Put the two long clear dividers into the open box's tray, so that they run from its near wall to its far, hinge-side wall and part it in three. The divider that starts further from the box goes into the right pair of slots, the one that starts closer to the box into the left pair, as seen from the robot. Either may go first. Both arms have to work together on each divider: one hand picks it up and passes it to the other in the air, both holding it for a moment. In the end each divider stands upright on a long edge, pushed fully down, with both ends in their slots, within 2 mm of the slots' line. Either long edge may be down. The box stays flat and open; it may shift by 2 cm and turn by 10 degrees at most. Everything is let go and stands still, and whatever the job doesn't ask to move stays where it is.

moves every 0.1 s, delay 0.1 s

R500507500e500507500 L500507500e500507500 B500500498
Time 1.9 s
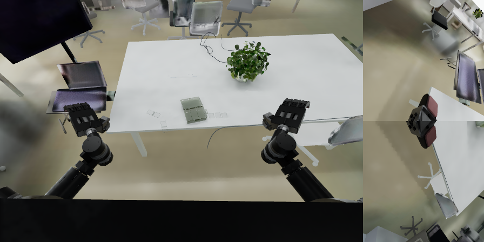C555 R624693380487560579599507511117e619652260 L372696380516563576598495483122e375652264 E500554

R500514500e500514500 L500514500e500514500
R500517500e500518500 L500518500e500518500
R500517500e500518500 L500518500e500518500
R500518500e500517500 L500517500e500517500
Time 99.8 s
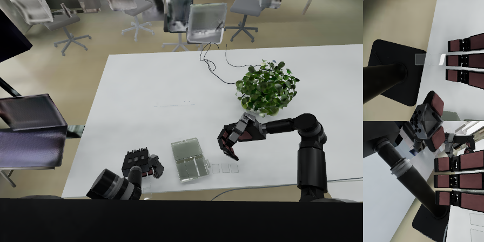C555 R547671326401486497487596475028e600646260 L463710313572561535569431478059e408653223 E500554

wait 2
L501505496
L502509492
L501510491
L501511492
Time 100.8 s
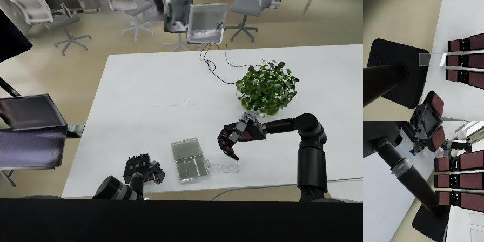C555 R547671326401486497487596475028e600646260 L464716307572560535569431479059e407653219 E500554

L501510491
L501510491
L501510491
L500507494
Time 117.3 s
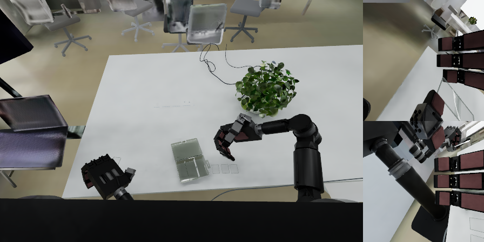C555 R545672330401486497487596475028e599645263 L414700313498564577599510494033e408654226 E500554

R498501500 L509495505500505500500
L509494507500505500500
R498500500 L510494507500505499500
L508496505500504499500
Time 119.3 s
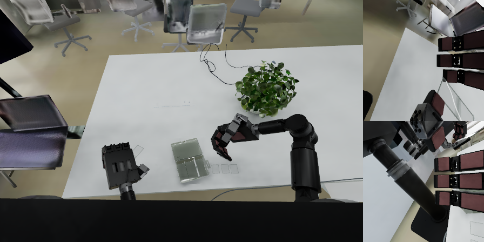C555 R541672330401486497487596475028e597645262 L436689324532559574589507456033e401654219 E500554

R498500500 L515499501501508498500
L510501500500505499500e500498492
R498501500 L509501500500504499500e502498491
R498501500 L513500499500506499500
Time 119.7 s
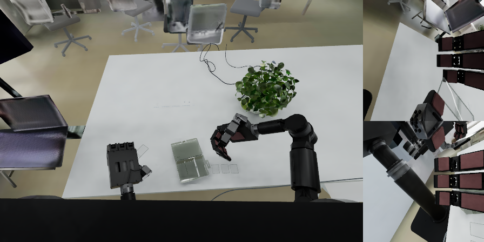C555 R541672330401486497487596475028e597645262 L441688325540557572585506448033e399654218 E500554

R498500500 L515500500501508499500
R498500500 L515500500501508498500
R498501500 L514500500500507499500e497499495
L510501499500504499500e502498493
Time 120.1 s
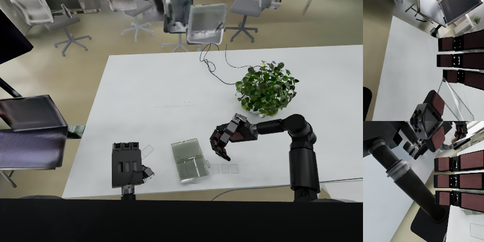C555 R540672330401486497487596475028e597645262 L447687325548556568579505439033e396654217 E500554

R498500500 L510501499500504499500
R498500500 L514500500500507499500
R498501500 L515499500501508498500
R498501500 L515499500501507498500
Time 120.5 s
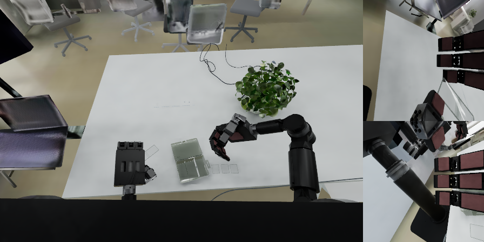C555 R539672330401486497487596475028e596645262 L451686326555554564574505433033e395654216 E500554

R498500500 L514500500501507499500e498499496
L510501500500505499500e501498493
R498501500 L509502499500504499500
R498501500 L514500499501507499500
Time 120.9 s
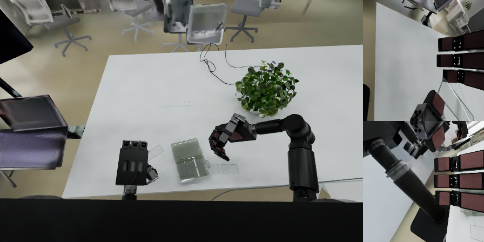C555 R538672330401486497487596475028e596645262 L456686326561552560568505427033e393654216 E500554

R498500500 L514499500500508499500
R498500500 L514499500500507498500
R498501500 L515500500501507499500e499500499
L510501500501505499500e502499496
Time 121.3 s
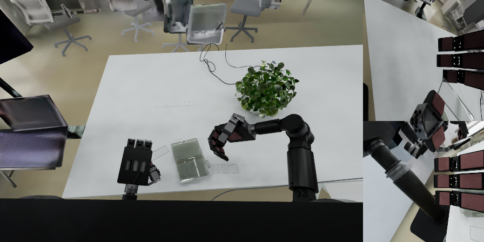C555 R538672330401486497487596475028e596645262 L462684327568550554560504420034e390654218 E500554

R499500500 L509501499500504499500
R498500500 L514500499500506499500
R498500500 L515499500501507499500
R498500500 L515499500501508499500
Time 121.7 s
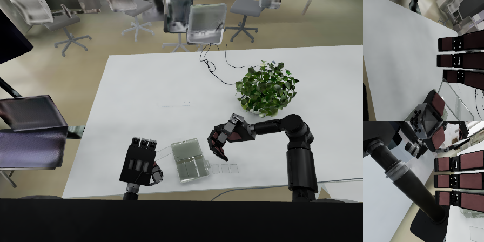C555 R537672330401486497487596475028e595645262 L467684328573548549553505415034e390654218 E500554

R497501500 L515500500501508498500
R498501501 L509501500500504499500e501500498
R499500500 L509500500500504500500e503499496
R498500500 L514500499500507499500
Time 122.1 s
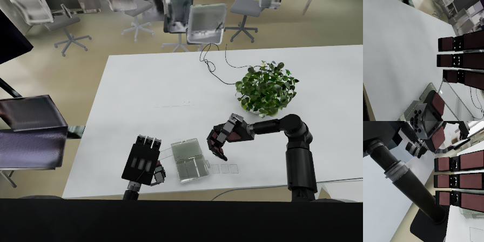C555 R536672330401486497487596475028e595645262 L471683328578546543546505411034e388654220 E500554

R498501500 L515500500501508498500
R498501500e504501501 L514499500501507498500
R498500500e505501501 L514499500501507499500e499501504
L510500499500505499500e502500499
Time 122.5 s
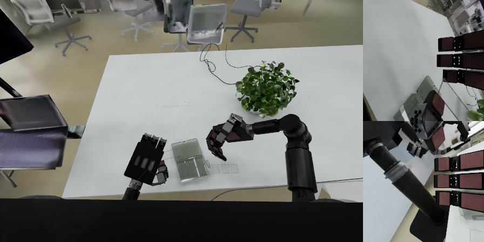C555 R535672330401486497487596475028e595645262 L477682329583544534536506407034e386655224 E500554

R499500500 L509501500500504500500
R498500500 L514500500501506499500
R498501500 L515500500501507499500
R497501500 L514500500501508499500
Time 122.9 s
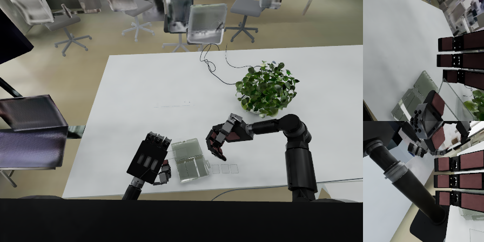C555 R535672330401486497487596475028e596645262 L482681329586542528528507404034e385655227 E500554

R497500500 L514499500501508499500e498501508
L509500500500505499500e504500499
L509501499500504499500
R498500500 L514500499501506499500
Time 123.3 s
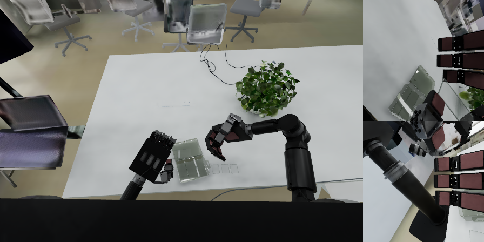C555 R534672330401486497487596475028e595645262 L487681330589540520519507402034e384655230 E500554

R497500500 L515499500501507499500
R498501500 L514500501501507499500
R498501500 L514500501501507499500e500500511
L509500500500505500500e504500501
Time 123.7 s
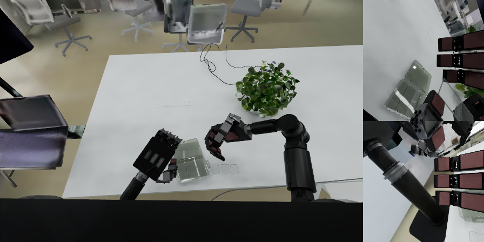C555 R534672330401486497487596475028e595645262 L493680330592538512509509401034e383656237 E500554

R499500500 L509500499500505500500
R498500500 L513500499501507498500
R498500500 L513500501501506499500
R498500500 L511500500501506500500e505500506
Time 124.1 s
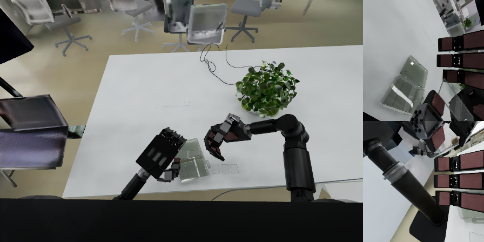C555 R533672330401486497487596475028e595645262 L497679331593536504501510400034e383656242 E500554

L511500499501506499500e505500503
R498501500e505501501 L509502500501504500500
Re505501501 L507501500500503499500
L507500499500503499500
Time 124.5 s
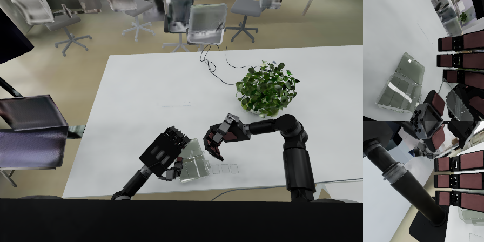C555 R532672330401486497487596475028e595645262 L501678332594535498494511401034e384655245 E500554

R499500500 L508500499500504500500e505500502
L507501499500504500500e507500499
L505502499501503500500
R499500500 L506501499
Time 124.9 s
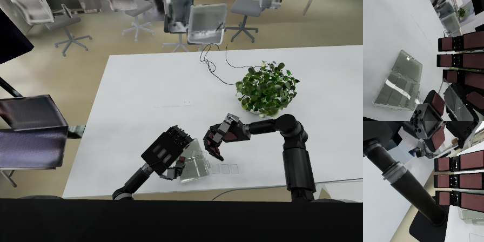C555 R532672330401486497487596475028e595645262 L504678332594535494489512401034e386655247 E500554

L506501499500502499500
L505501499500503499500
R499500500 L504501499e507501495
L504501499500502500500e510501490
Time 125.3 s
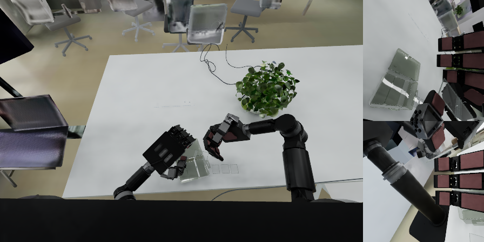C555 R532672330401486497487596475028e595645262 L506677332594534491486513402034e386655250 E500554

L504503498
R499501500 L503502499500501500500
L503501498499502499500
L504501498
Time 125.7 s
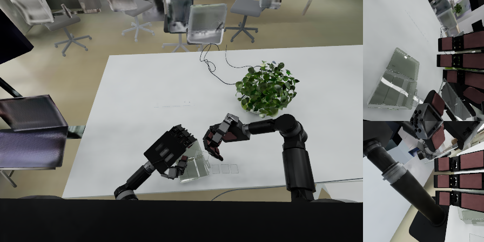C555 R532672330401486497487596475028e595645262 L507677332594534489484513402034e389655248 E500554

L503501499500502500500e507501495
L503501498e507501495
R499500500 L503503499
L504501498500502500500
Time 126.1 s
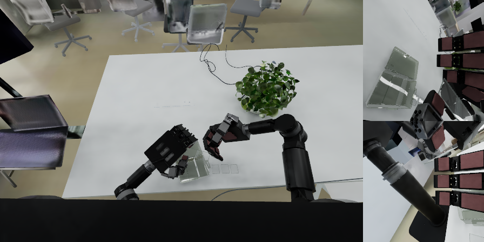C555 R532672330401486497487596475028e595645262 L508677332593533487482513402034e390655248 E500554

L503501498
L503501499
L503501499500502499500
L503501498
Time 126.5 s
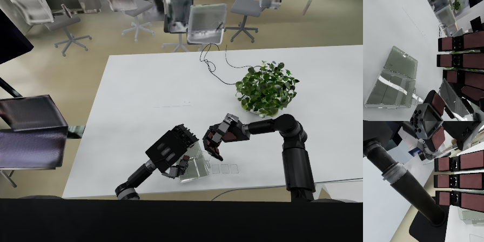C555 R531672330401486497487596475028e595645262 L509677332593533486480514403034e390655249 E500554

L502502499e503500497
L501502498
L501502498
L501501498
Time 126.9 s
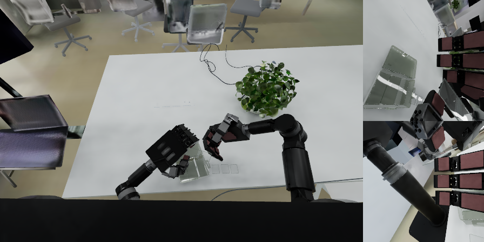C555 R531672330401486497487596475028e595645262 L509677332593533485479514403034e391655249 E500554

L501501498
hold
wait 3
R496504497498501503500
R492508495496502505500
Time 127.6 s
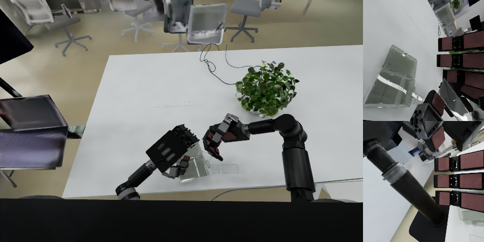C555 R531672330401485498486596475028e595645262 L510677332593533485479514403034e391655249 E500554

R493508494496502505500
R494507494497502505500
R495506496497501504500
R495503496
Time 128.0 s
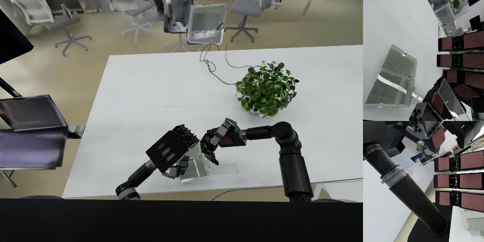C555 R528675328403478501478593470027e594646259 L510677332593533485479514403033e391655249 E500554

R494501496500500501500
R494502495501500502500
R495502495
R495501496
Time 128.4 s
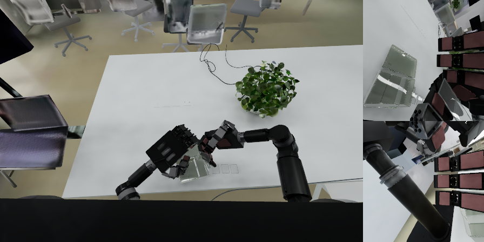C555 R526676326403475501476592470027e592646257 L510677332593533485479514403033e391655249 E500554

R495501497e504503497
R496501497e505503497
R498502497501500501500
R497501498
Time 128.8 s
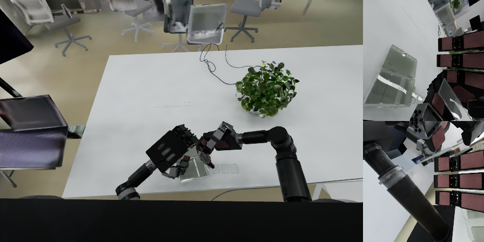C555 R524676325403475501475592471027e593647256 L510677332593533485479514403033e391655249 E500554

R497501498
R498501498
R498500498
R498499499502500506492
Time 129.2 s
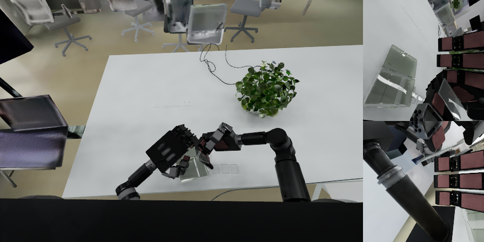C555 R522676324403474501475592471027e592647254 L510677332593533485479514403033e391655249 E500554

R498498499505500512492
R499497499504500513492
R499497499504500513491e505502497
R499497500501502513493e504502498
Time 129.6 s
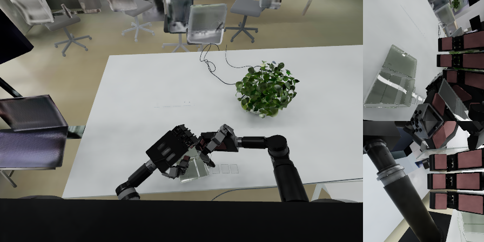C555 R522675324409458498459589478010e592647253 L510677332593533485479514403033e391655249 E500554

R499497499496503513491
R499498499497501508500
hold
hold
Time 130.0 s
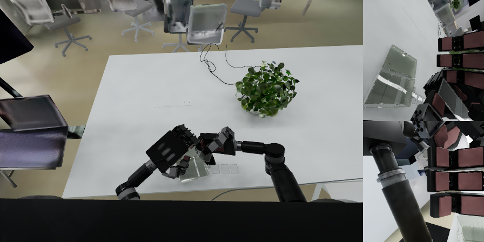C555 R521674323416445501447582478000e593647253 L510677332593533485479514403033e391655249 E500554

hold
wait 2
L500501500500500500514
L500501500500500500514
hold
